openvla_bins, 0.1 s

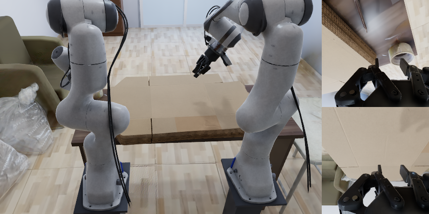R 188 -183 1382, -57 67 47, 4 60 -80, 45. L -388 -102 1436, 22 42 88, -89 -29 36, 50. Camera 895, 0 -80 -60

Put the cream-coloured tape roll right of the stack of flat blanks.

128 128 128 128 128 128 131 122 115 143 123 133 136 146
